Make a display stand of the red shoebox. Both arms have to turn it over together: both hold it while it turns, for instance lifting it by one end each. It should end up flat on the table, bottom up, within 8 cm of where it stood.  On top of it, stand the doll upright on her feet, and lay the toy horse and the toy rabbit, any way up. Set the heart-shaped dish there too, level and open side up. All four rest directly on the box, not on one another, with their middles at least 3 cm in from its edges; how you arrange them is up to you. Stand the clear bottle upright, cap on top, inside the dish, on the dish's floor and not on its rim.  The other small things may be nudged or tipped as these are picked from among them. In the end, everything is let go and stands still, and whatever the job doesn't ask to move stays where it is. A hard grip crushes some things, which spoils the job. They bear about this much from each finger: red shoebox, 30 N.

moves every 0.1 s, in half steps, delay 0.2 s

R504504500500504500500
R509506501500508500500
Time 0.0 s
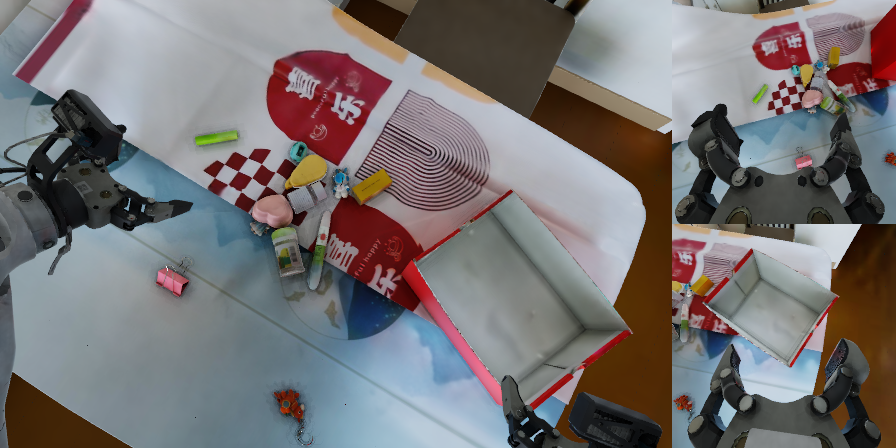C577 R562644235528560575594501465121e514637122 L437638304557557559571501430121e393633197

R516516502500518500480
R523522504500528500480
R526530505499532503468
R528532506499536503479
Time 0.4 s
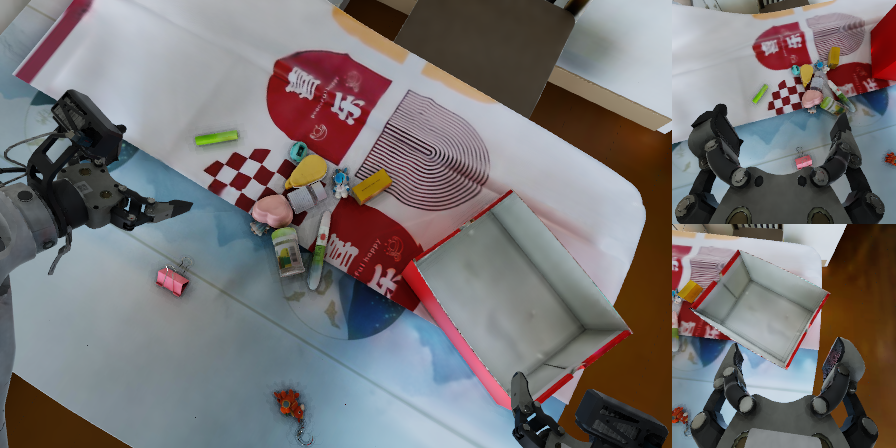C577 R566646235536560572589500455109e512637123 L437638304557557559571501430121e393633197

R528530506499534503468
R520524507501528504478
R517518506501524502488
R507512506500512500500
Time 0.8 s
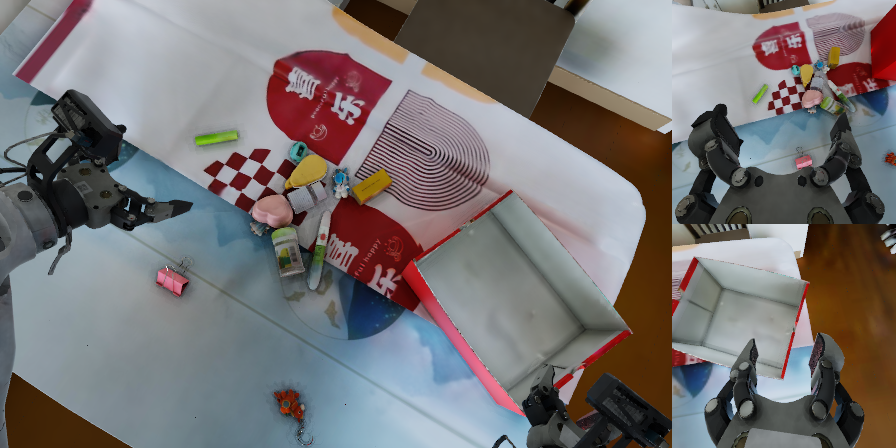C577 R573652235553561560575500434069e507638129 L437638304557557559571501430121e393633197

R505510507500508500480
R512510502500512500480
R510510505501512502488
R509508505501512502500
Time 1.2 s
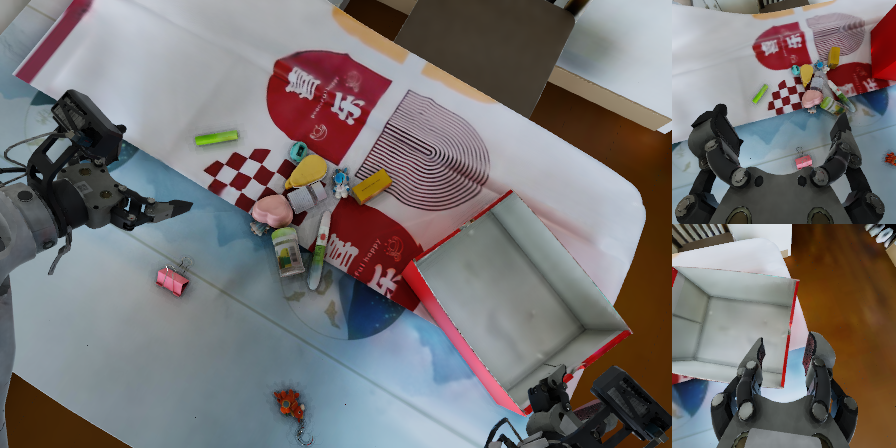C577 R576655235559561553567500426050e505638133 L437638304557557559571501430121e393633197

R508508503500510500500
R506508504500508500500
R507508502500510500500
R503504503
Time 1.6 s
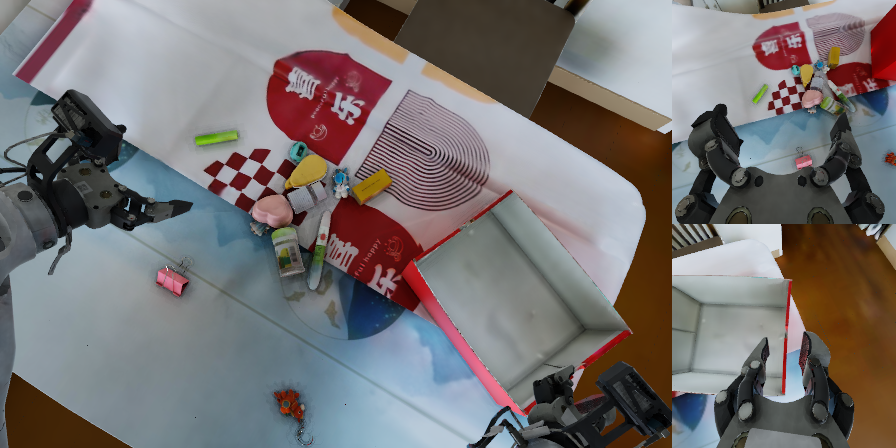C577 R578657236563561548561500421043e504638136 L437638304557557559571501430121e393633197

R500500504
hold
hold
hold
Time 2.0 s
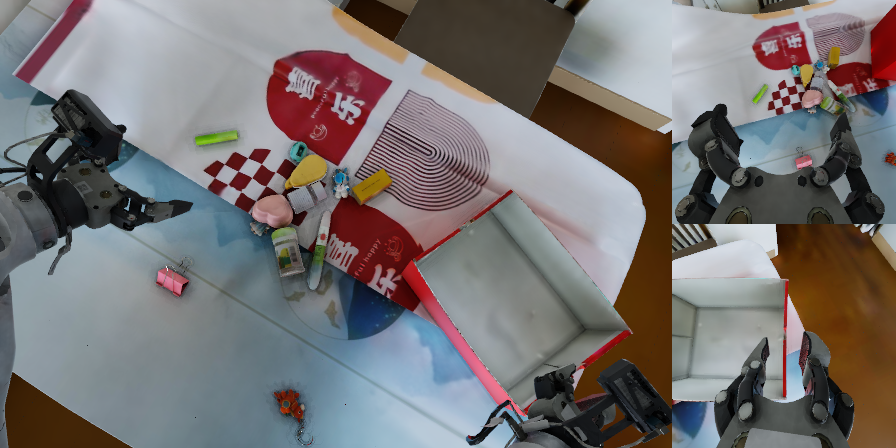C577 R579658236564561546558500419043e503638138 L437638304557557559571501430121e393633197

hold
R501508502
R503516503
R509532505500500500494
R514542507500500500494
R516548507499500503489 Le477496501
R516546507498500501489 Le475496501
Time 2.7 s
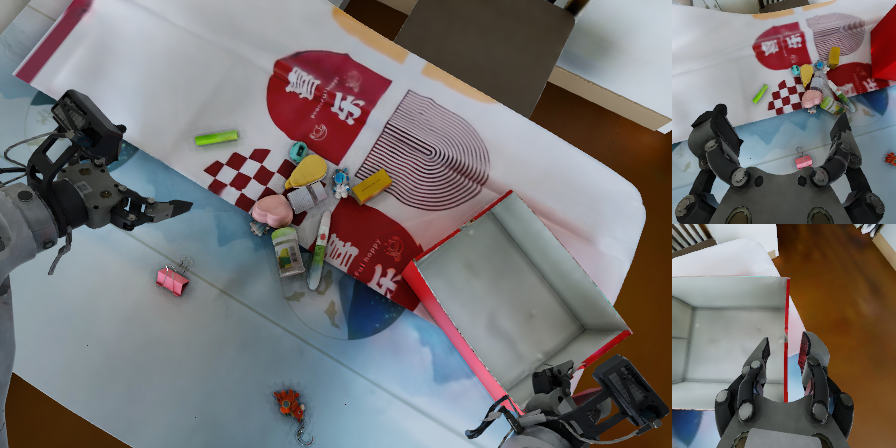C577 R580662237565561547558500419040e503638138 L437638304557557559571501430121e393633197

R515534505500502500489
R510524503500502500493
R504510500500500500489 L505496496500502500500
R500504500500500500489 L509494490500504500500
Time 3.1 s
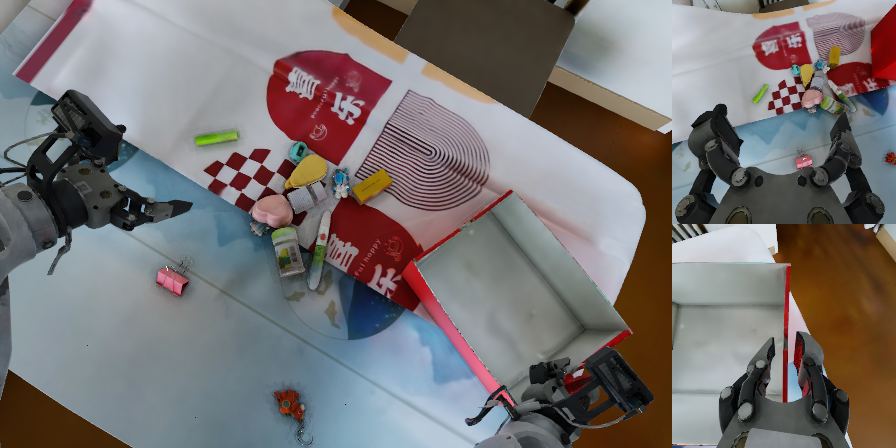C577 R583670239564561546558500419025e504638139 L437638304557557559571501430121e390633197

R502502499500500500489 L519486477500510500496e471494498
R502502499500500500492 L525480466501514497500e462492498
R502500499500500500494 L533476457502518499491
R502500499500500500495 L538472450500520500493
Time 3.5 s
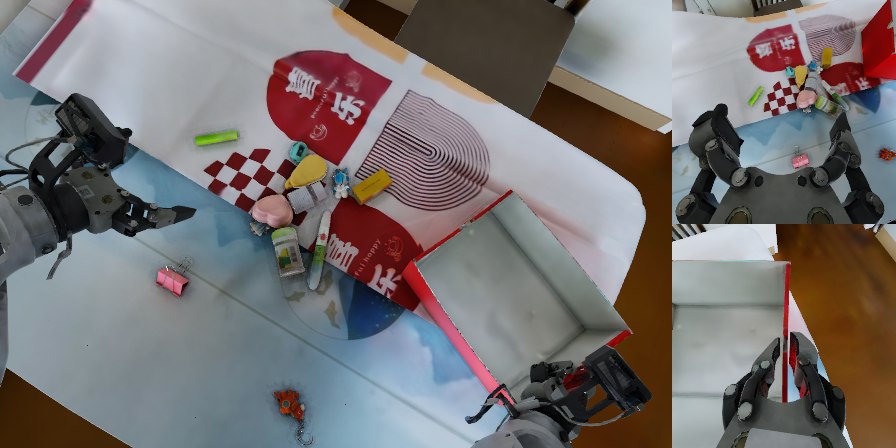C577 R583671239564561546558500419010e504638140 L440636301560557556568500426119e388632197

R500500500500500500495 L528478463500516500500
R500500500500500500495 L528478463502516499493e455488507
R500500500500500500495 L535474452501520497494e444484511
R500500500500500500504 L533478457500518500500
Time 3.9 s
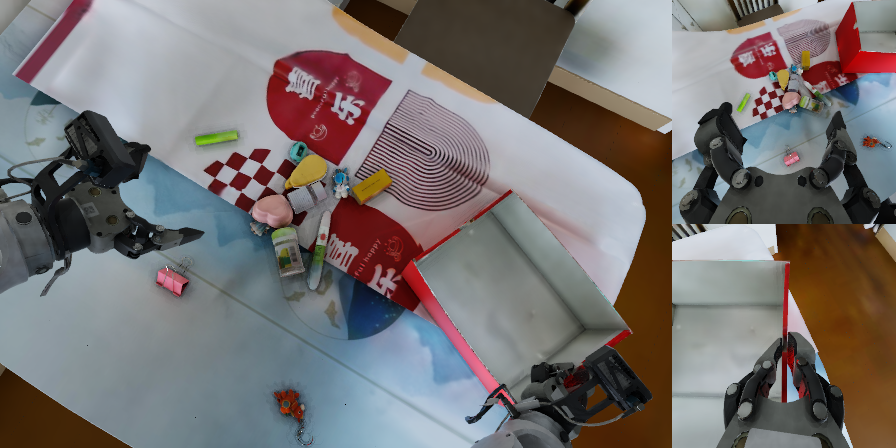C577 R583671239564561546558500419006e504638140 L447631292568555549558500419110e385631197

R500492500 L531478460500518500493
R500486500 L538472450501522497494e459482521
R500484500 L533474459502518499500e451478522
R501468502 L533482457501518502493
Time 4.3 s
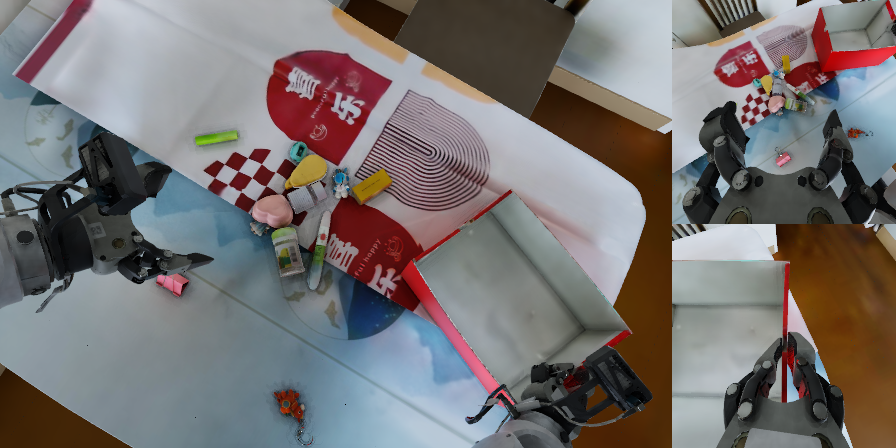C577 R583670239564561546558500419006e504638140 L454625283575554539546500411102e378629199

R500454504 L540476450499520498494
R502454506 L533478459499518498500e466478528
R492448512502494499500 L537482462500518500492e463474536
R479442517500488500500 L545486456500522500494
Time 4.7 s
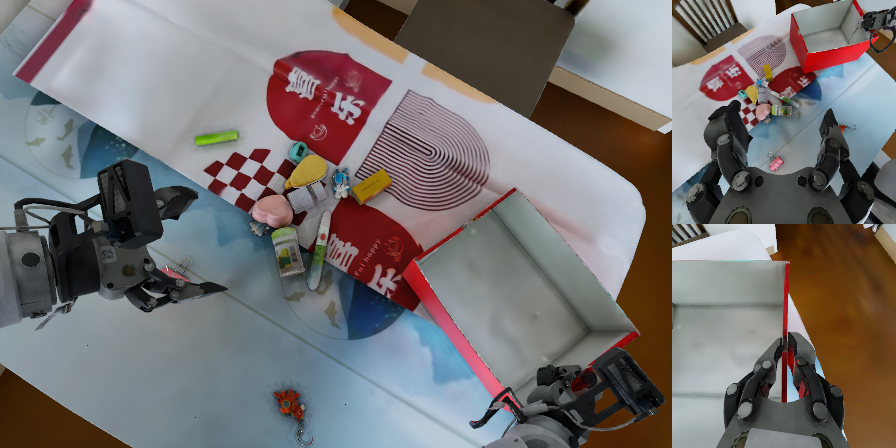C577 R583664239564561546558500418006e505638140 L462619273581552528533499405095e372626204

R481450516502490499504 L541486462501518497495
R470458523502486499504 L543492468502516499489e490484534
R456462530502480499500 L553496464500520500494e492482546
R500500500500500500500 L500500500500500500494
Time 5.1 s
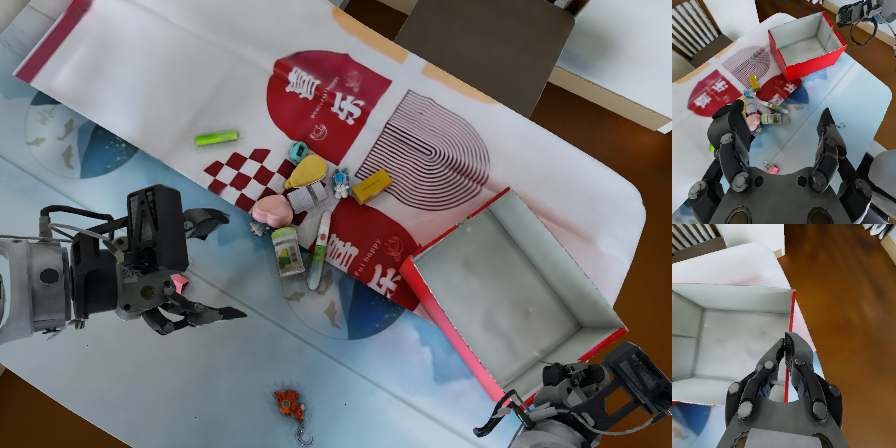C577 R579655241560562550564501423000e507638141 L470617267584551519521500402087e370624209

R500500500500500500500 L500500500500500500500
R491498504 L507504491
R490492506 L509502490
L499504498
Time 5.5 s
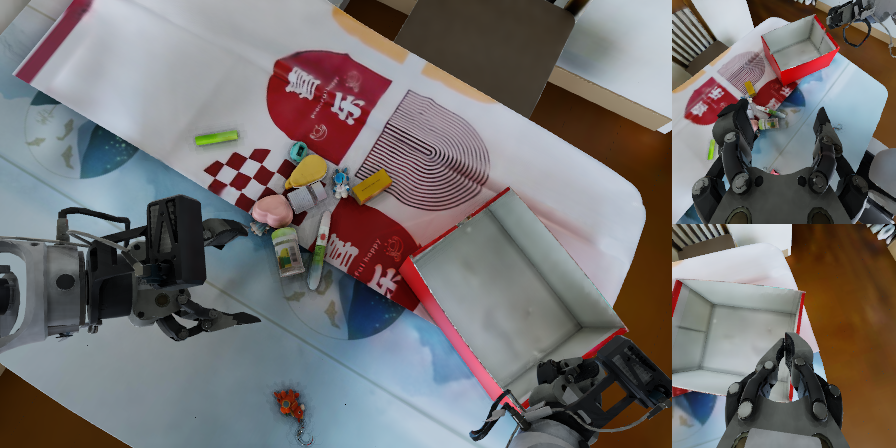C577 R576653243558562553567501426000e507638141 L474616265585551515517501401079e368622213

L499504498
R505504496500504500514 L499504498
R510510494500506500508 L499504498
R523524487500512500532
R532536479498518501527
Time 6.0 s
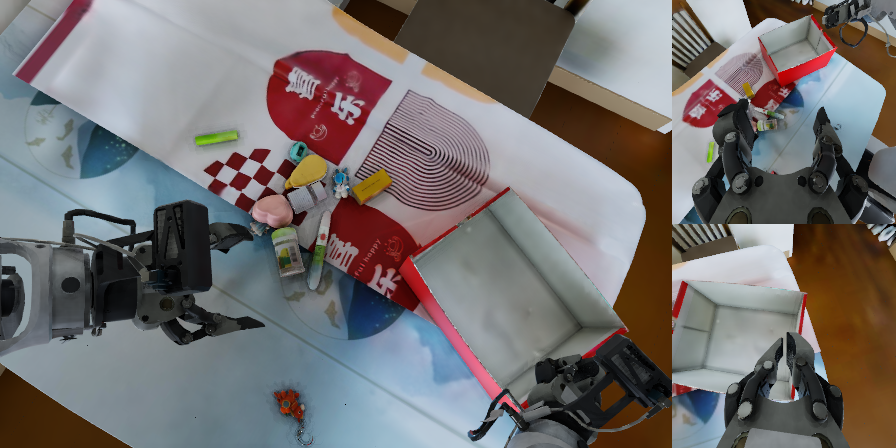C577 R576653243559561553567501425010e507638141 L474616264585551514516501401079e369622213

R524550480498514501514
R515556488500508500500
R503564492498504501490
R500564496496502501491
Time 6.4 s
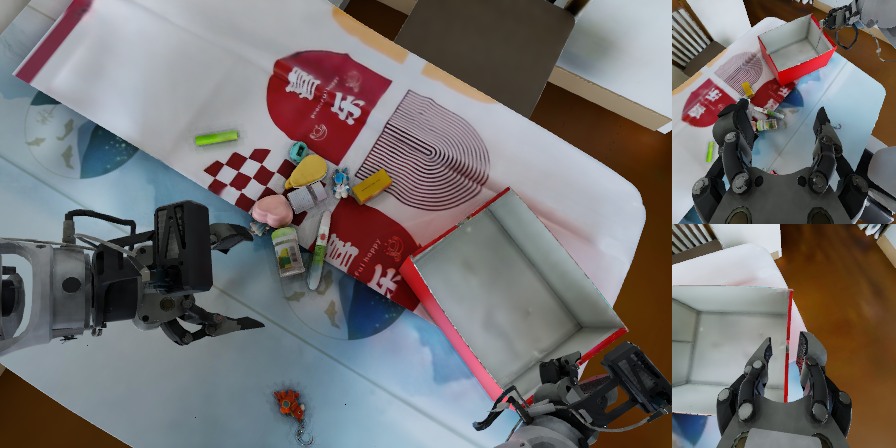C577 R581660241563561548560501420034e506638141 L474616264585551514516501401079e368622214

R499546496498502501493
R499530496
R499516498501500502489
R499508496499500503489
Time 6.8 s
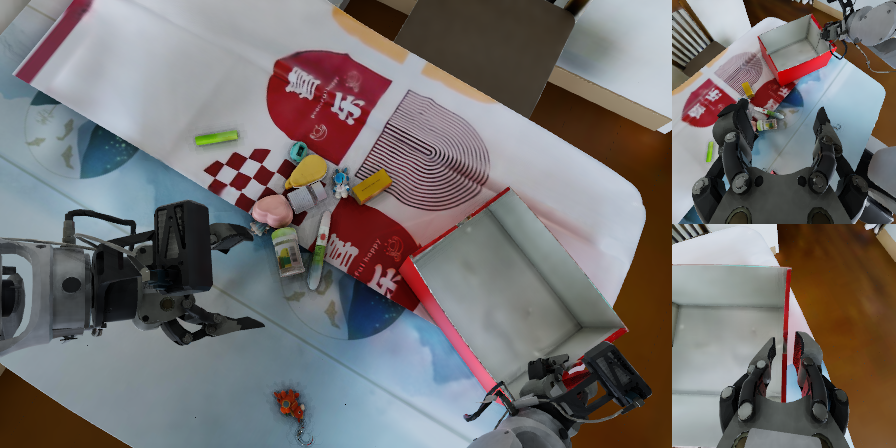C577 R582669240564561546559500419024e505638140 L474616264585551514516501401079e368622214

R501502497500500500490
R502502499500500500493
R501502497500502500494
R501502497500502500495
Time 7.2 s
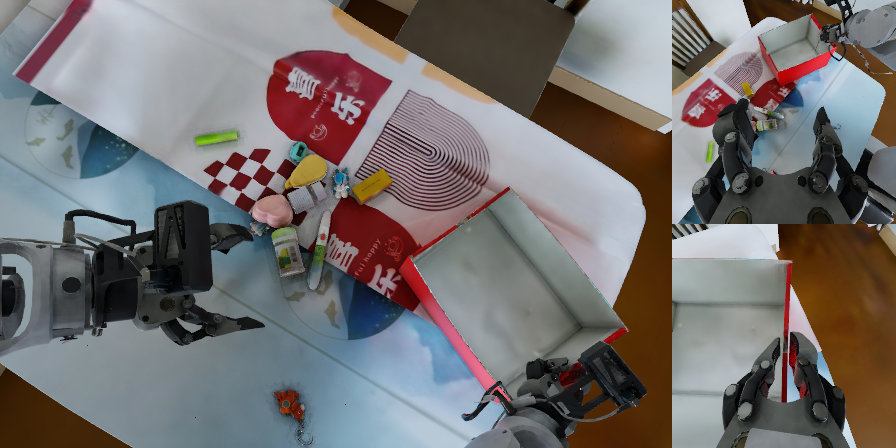C577 R581671240563562547559501419009e504638140 L474616264585551514516501401079e368622214

R500502500500500500495
R500502500499500498495
R500502500500500500495
R499494498498500501504
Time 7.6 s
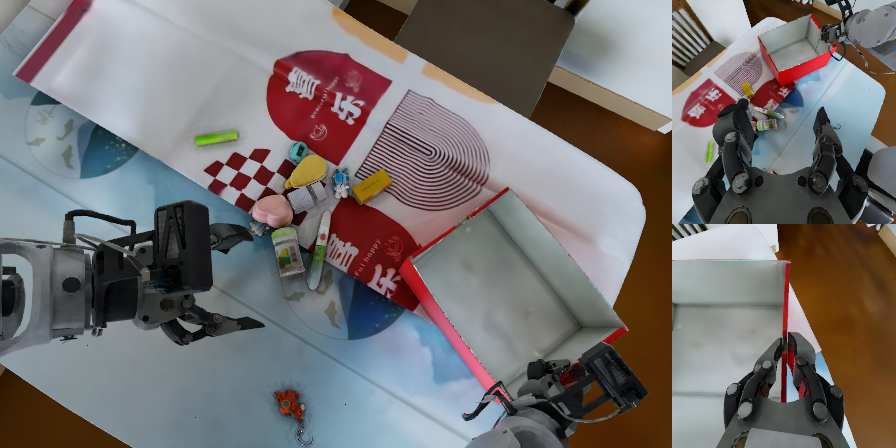C577 R582671240564561546558501419006e504638140 L474616264585551514516501401079e368622214

R500486500
R501468502
R501450504
R502438506
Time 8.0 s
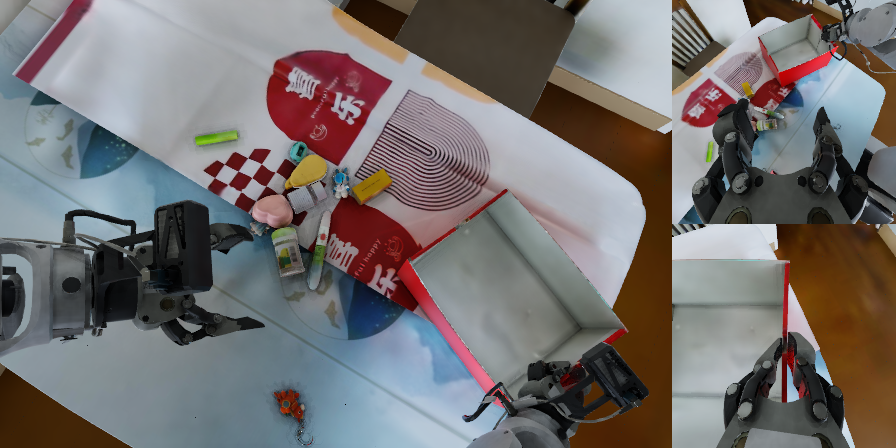C577 R581670239563563545558500419006e505638141 L474616264585551514516501401079e368622214

R502438506
R502452506
R504466505
R501482504
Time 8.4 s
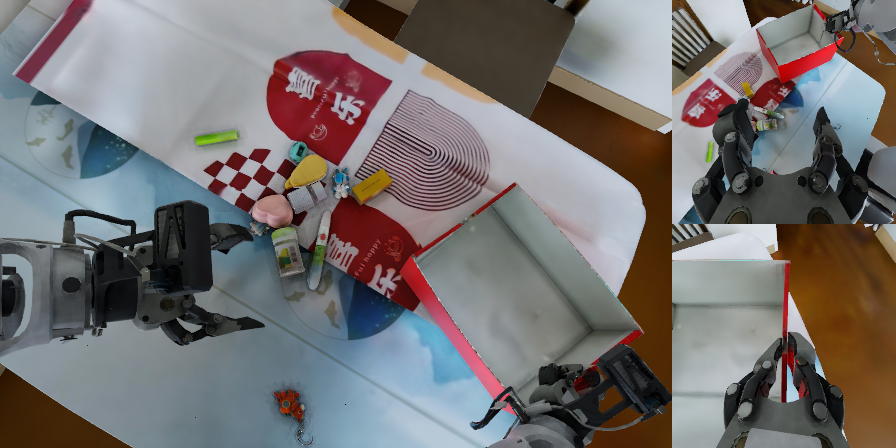C577 R581661239563563545558500419006e506637141 L474616264585551514516501401079e368622214

R501488504
R501490504
R501490504
R501492504
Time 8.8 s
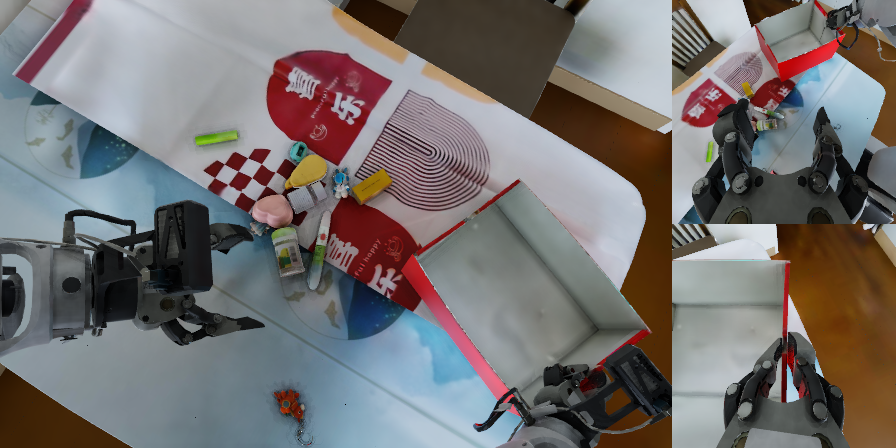C577 R581659239563563545558500419006e506637142 L474616264585551514516501401079e368622214

R501494504
R503496501
hold
hold
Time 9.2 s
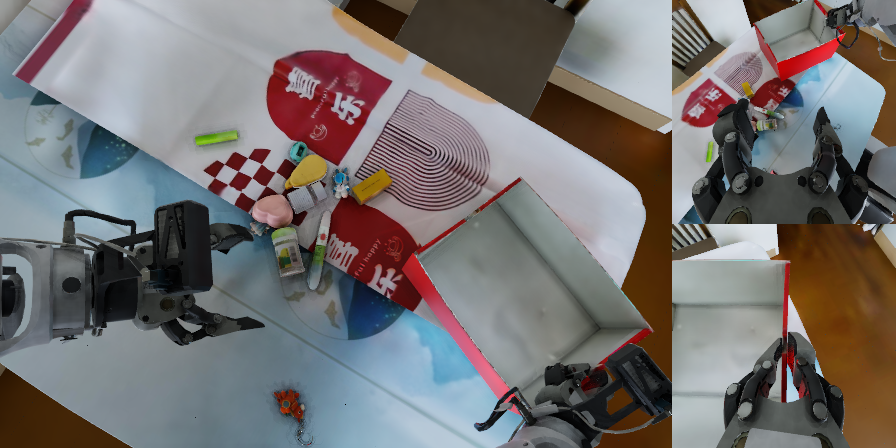C577 R581658240564562546558500419006e506637142 L474616264585551514516501401079e368622214

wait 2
R491496506500496500500 L500500500500500500494
R483492511502492499500 L500500500500500500494
R464482523501482502500 L507500497500502500489
R450474532501476502500 L514500492500506500489e493490516
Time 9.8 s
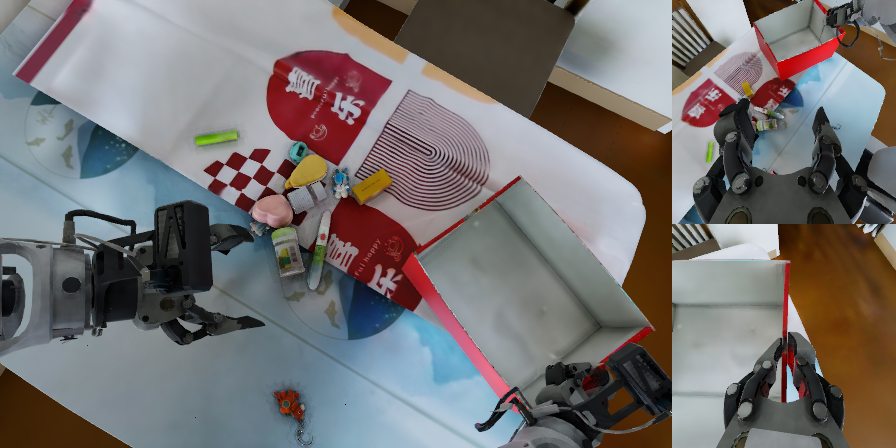C577 R581657241563562547560500420006e506637142 L474616264585551514516501401076e368622214

R466480524500484500500 L511498496500504500489e491488516
R466478524500484500500 L519500493502506499489
R454474531501476502500 L534500482501512497489
R448468538503474501500 L539498478501514497489
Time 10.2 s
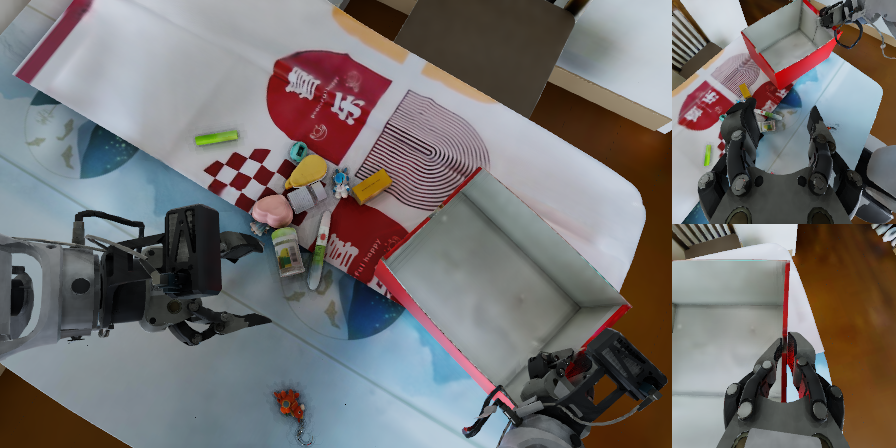C577 R573653246556562555570501428006e507637142 L476617263585551511513500401061e368621216

R449468535502476499500 L548496475501516497491
R446466537500474500500 L559496470501520497494
R447468536501474502500 L559498470501520497500
R450466537503476501500 L559496470501520497500e540498536
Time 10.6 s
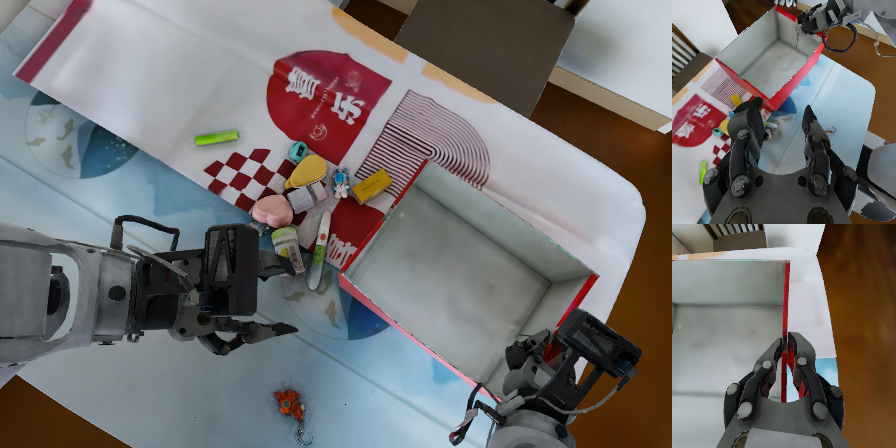C577 R562647253544562565582502443006e508637143 L485617258587550502502500400047e373621220

R450468537502476499500 L558498468502520499500e543496537
R453470534502476499500 L554496472501518497500
R471482520501486502500 L536496482501512497500
R478486515500490500500 L527496487502510499500
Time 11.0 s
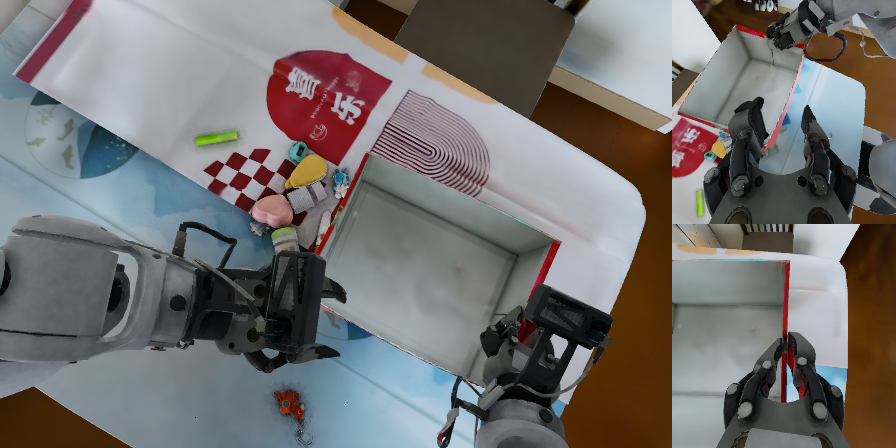C577 R551641260531562572591503459006e511637146 L496617252587549490489501401046e381621227

R474486517500488500500 L527496487502510499500
R472486517501488502500 L525496486499508498500
R480490514501490502500 L521498487499506498500
R484492513498492501500 L518498491502506499500
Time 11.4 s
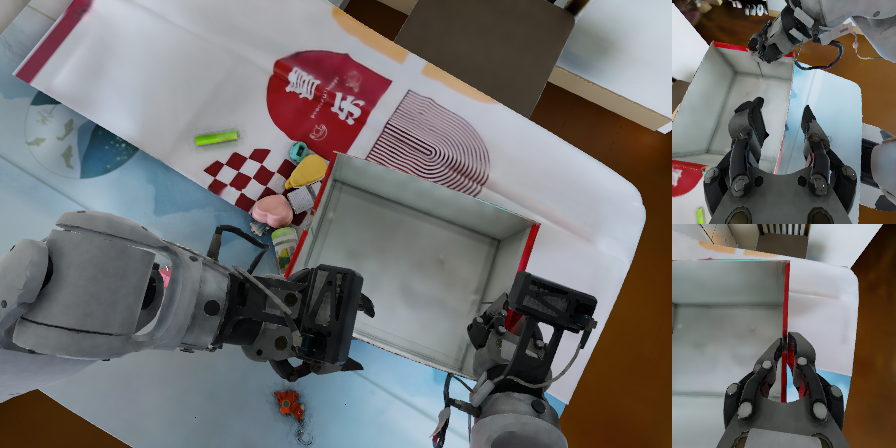C577 R546637263525561575594503467006e512636149 L502617249586549485482501402046e386621229

R487496510498494501500 L514496492e508492514
R490496506 L509496496e501492513
R491498506500496500500 L506500498500504500500
R488496507500494500500 L507500497
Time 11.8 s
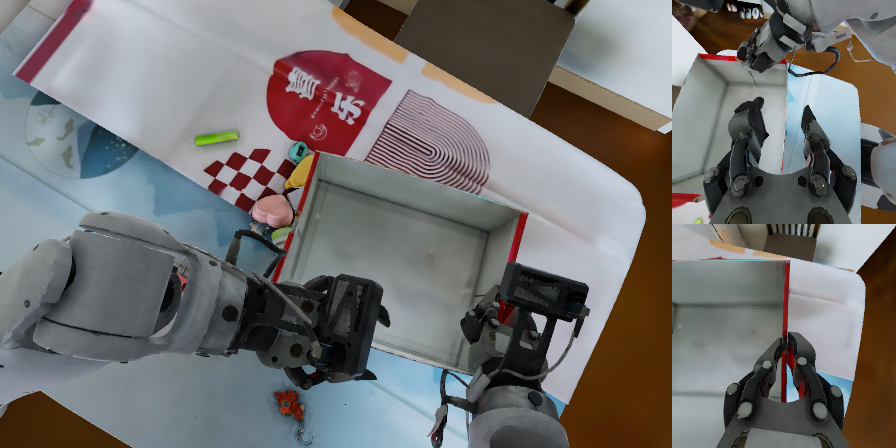C577 R543635265521561576596503472006e513635151 L505616247586548482479501402046e389621231

R486496508 L511498496502504499500
R490498506498496501500 L511496496
R493500505 L507496497
L504496499
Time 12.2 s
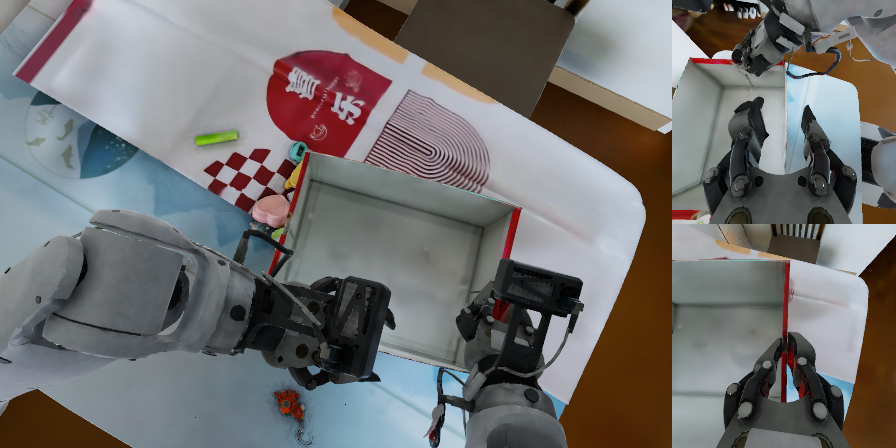C577 R541634266518561577597503474006e513635151 L507617246585548480476501403046e389620232

L504496499
L502496499
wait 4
L502510499
L502518499
L501538497499500503494
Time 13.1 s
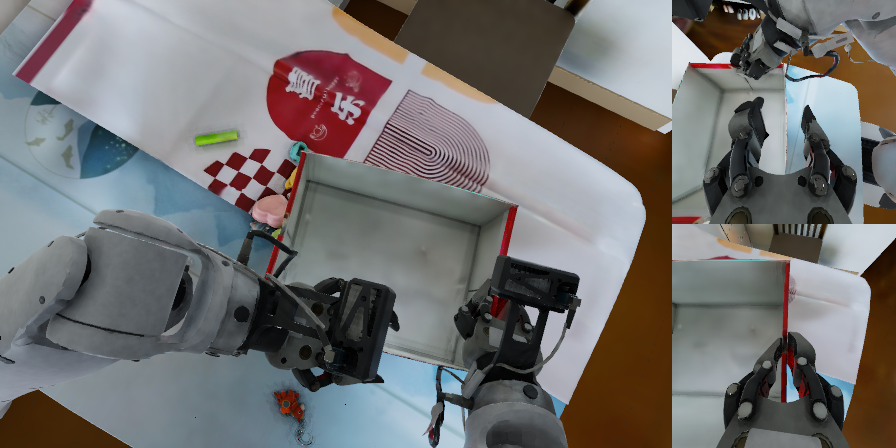C577 R541634267518562577597503475006e513635152 L507617246585548480476502403046e390620232

L501552497499500503494
L501560497499500503489
L501560497499500503489
L500546496499500503489
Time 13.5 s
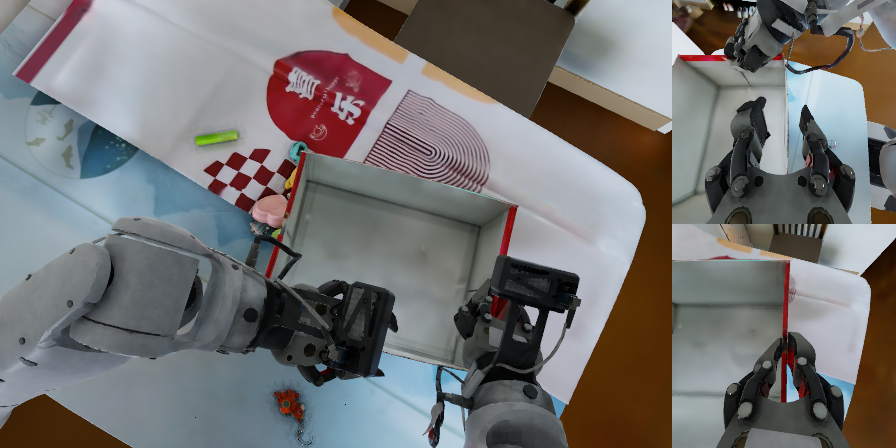C577 R541634267517562577597503475006e513635152 L508624247585549480476503403039e389622229

L500532496498500501489
L501514497500500500489
L499508498498498501489
L499502498500500500489
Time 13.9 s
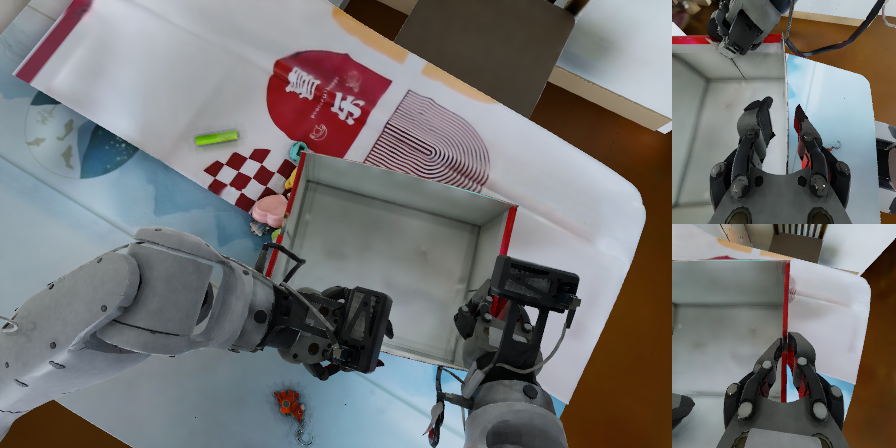C577 R541634267517562577597503475006e513635152 L508632246585549480476503403024e389623227

L499502498500500500490
L499502498500500500492
L499502498500500500494
L500500500500500500495
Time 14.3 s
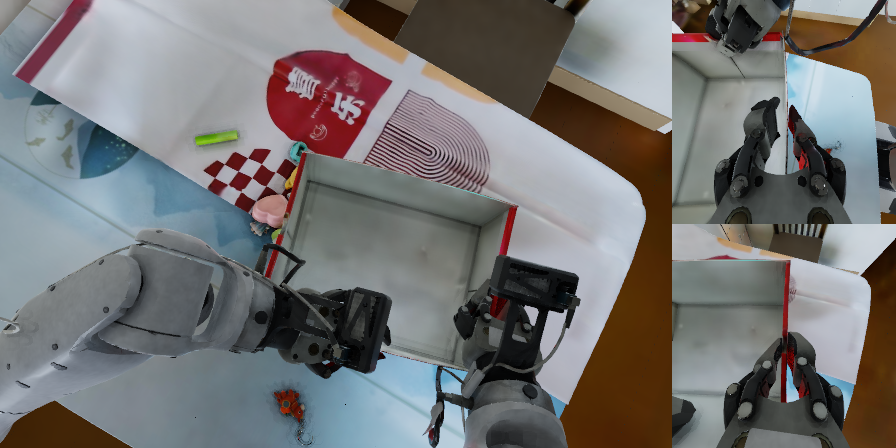C577 R541635266517562577597503475006e513635152 L508632246585549481476503403008e389624226

hold
hold
hold
R500500500501500502540 L498500501500500500504
R500500500501500502540
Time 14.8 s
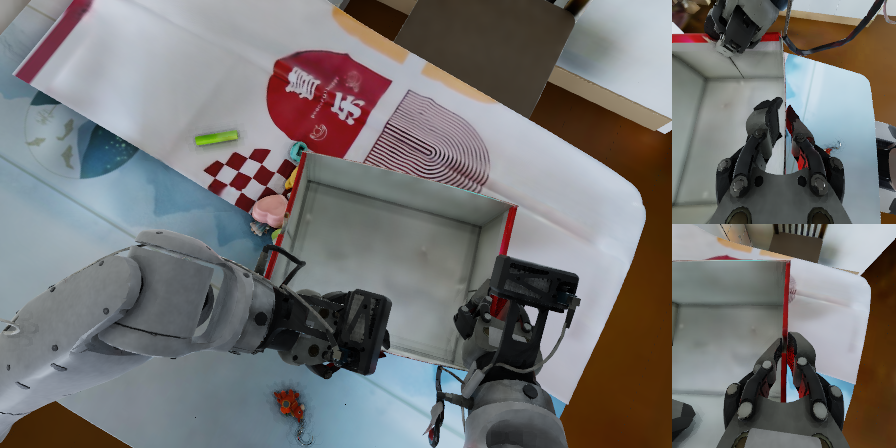C577 R541635267517562577597503475006e513635152 L508632246585549480476503403004e389624226

R504500499500500500529
R501500497500500500510
hold
hold
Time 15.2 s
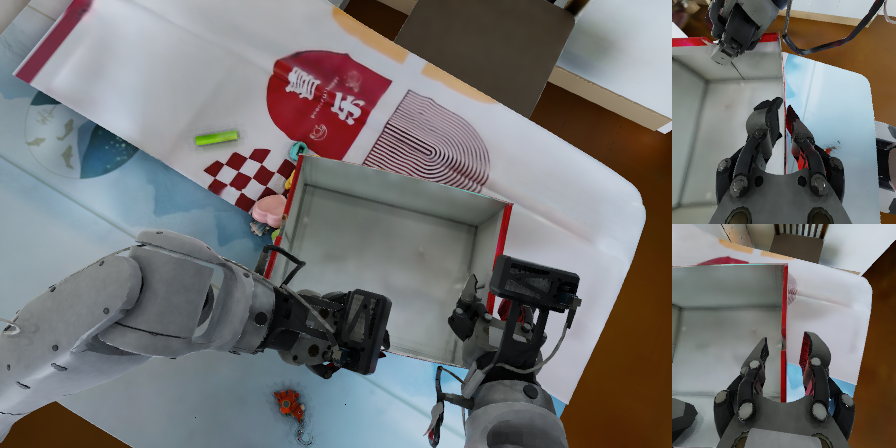C577 R540634267517561577597504476045e513635152 L508632246585549480476503403004e389624226

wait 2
R501498502503498497500
R501494504504494494500
R500488506508488488500
R502478510513484484500
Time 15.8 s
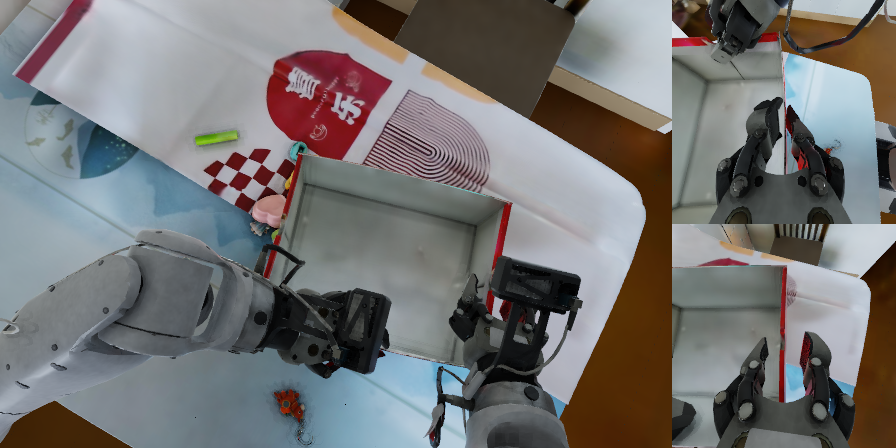C577 R540634267517560578597503477046e513635152 L508632246585549480476503403004e388624226

R502482510512480480500
R504484509511478479500 L499498498e492492512
R504478505515478477500 L497494493500502500500e489490515
R505468502519480477500 L494492491500506500500
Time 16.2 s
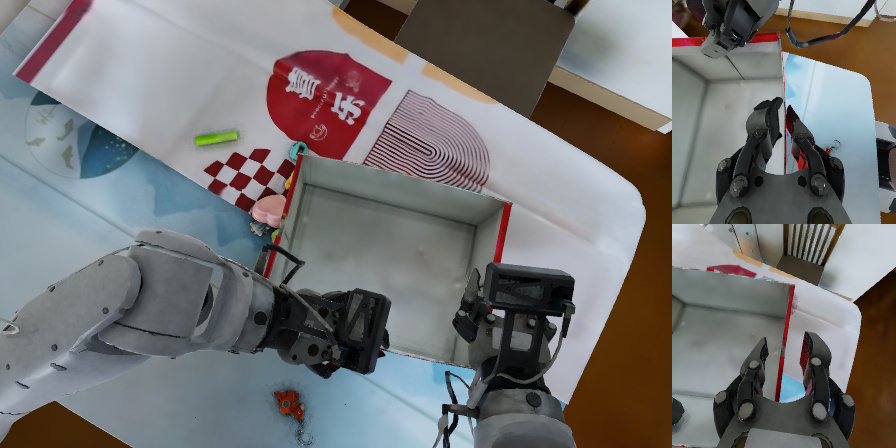C577 R541630269513551585599493490046e517635148 L508632246585549480476503403004e388624226

R505462496518482476500 L494488490500506500500
R503458492518484476500 L491488488501506502500
R504454488518484476500 L492484484500508500500
R504454483518484474500 L491482482502510499500
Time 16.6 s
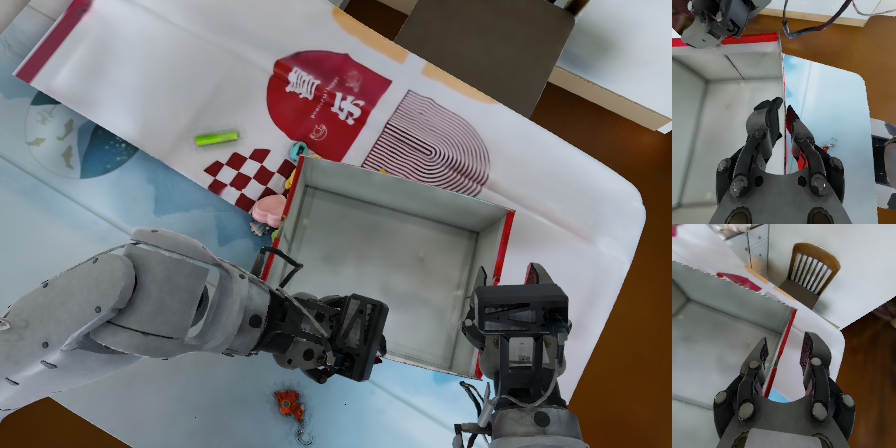C577 R541622269507537593597477502046e524635143 L507630244584549477473502404004e386622228

R505450479518486474500 L488482481502510499500
R504450477518486474500 L487480479500510500500
R505448474518488474500 L485478478500512500500e484480524
R506450472515488473500 L485476478502512499500e482476526
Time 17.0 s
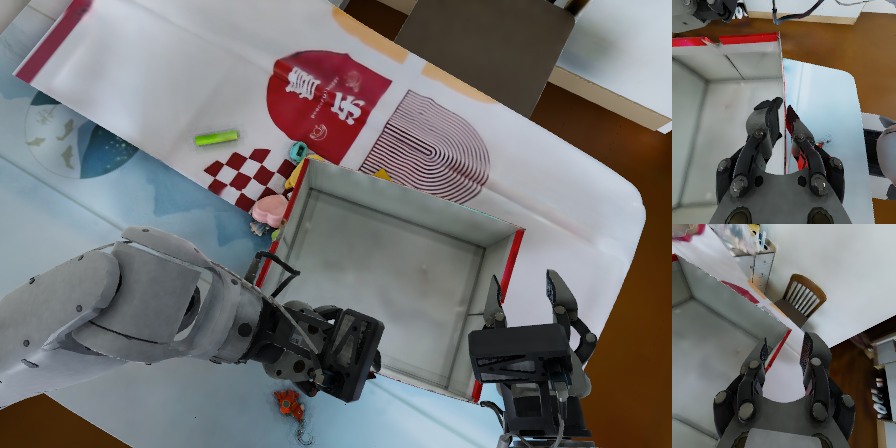C577 R541610266500521598589456509046e531634135 L504626240582549471465503406004e385620231

R510460460515488473500 L484476476502512499500
R520470447515488473500 L485474474500514500500
R526494436509490475509 L487478477500512500500
R531506432506492476509 L488480481502510499500
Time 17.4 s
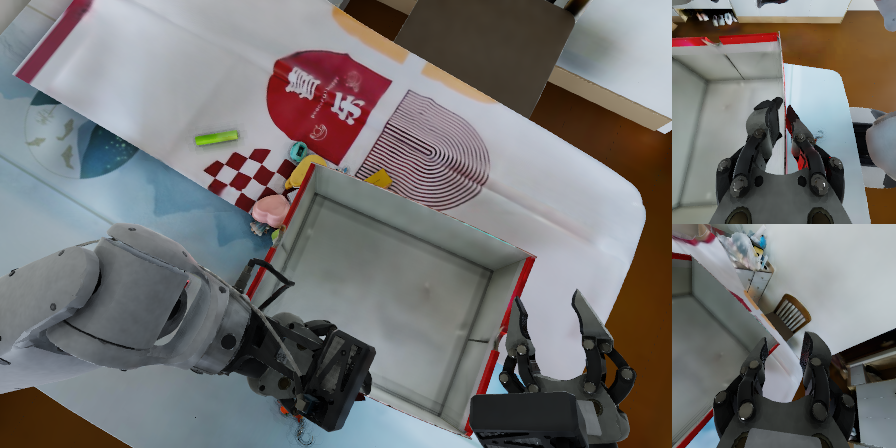C577 R542602259495510599580441511046e536631127 L501622235580548464458503409004e382617234

R526512440505492481505 L489484483502508499500
R521514438505492481507 L489482483500508500500
R516514431506492478507 L486482480500510500500e487476522
R512514444504494483500 L490484485502508499500e489476521
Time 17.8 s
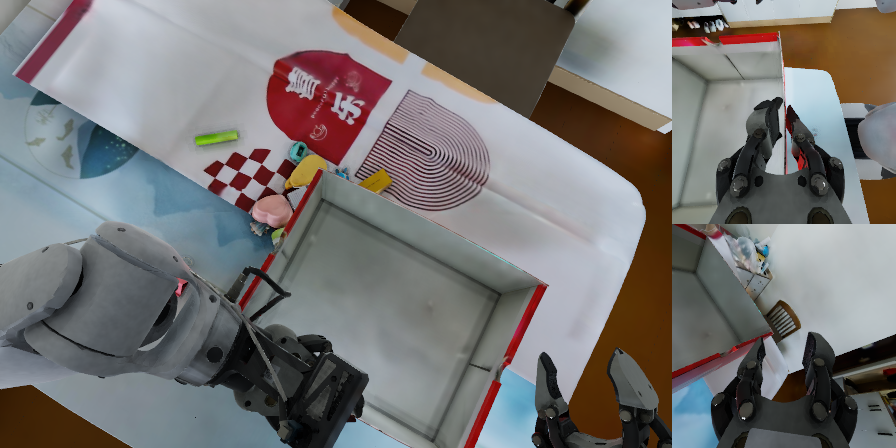C577 R547601247489505599569428511056e541626112 L499618231577548459451504413004e381615236

R500514446506490483509 L487482484503510501500
R488508438510486477509 L484478476500512500500
R479514437510484477514 L484476476500512500500
R473514442510484477510 L484478476500512500500
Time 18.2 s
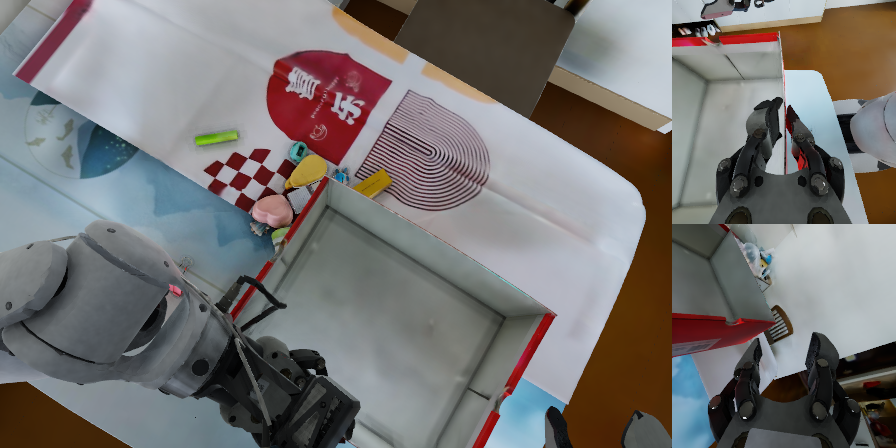C577 R548602235482500598557418510066e540620098 L496614227574548454445504416004e380611240

R471516449508482477514 L487478477502512499500
R470516452508482477510 L487480479502512499500
R474518456510482477514 L486482482500510500500
R473518459510480477509 L487482484501508502500
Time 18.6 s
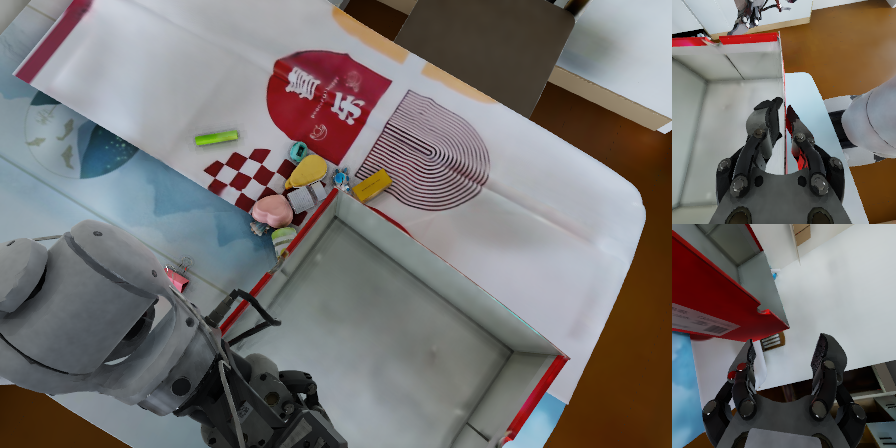C577 R541604222467495594538408508086e539613087 L493608221570548446437505423004e379608242

R477520464508480477514 L490484485501508502500
R479520469506480478510 L492486486500508500500
R489514483504488488506 L495494493
R490514487504488488509 L496496495
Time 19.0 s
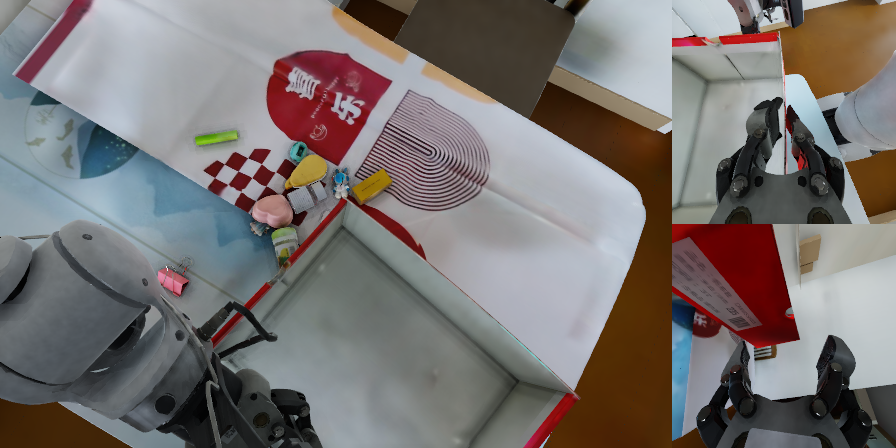C577 R536607214452495587521402506103e539609084 L491605218566548442432505427004e379606244

R486516486505484485509 L496496495500502500500e493486509
R487516490505486485506 L496496495e493484509
R493510494503492490500 L497498497
R494510496502492493509
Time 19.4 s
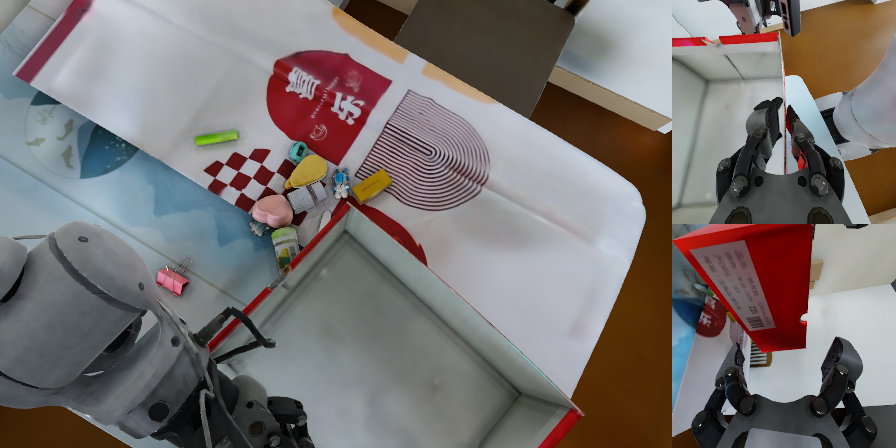C577 R534609212444496583512401504111e542607084 L490604217566548441431505427004e379604245

R494510496503490492509 L499498498498502501500
R494512496505488490506
R494510496503490490500 L500500500
R496510500502492493500
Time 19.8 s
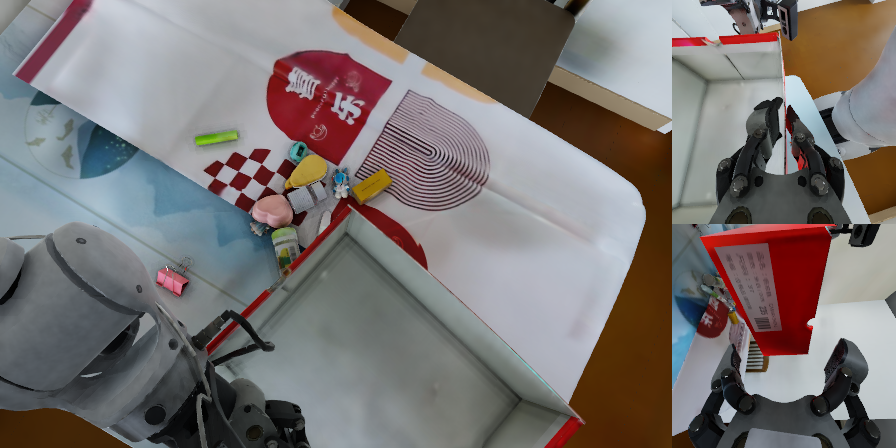C577 R532611211439498579506400502120e544606085 L490603217565547441431505428004e379604246

R496510500504492494500
R498506501502496495500
hold
hold
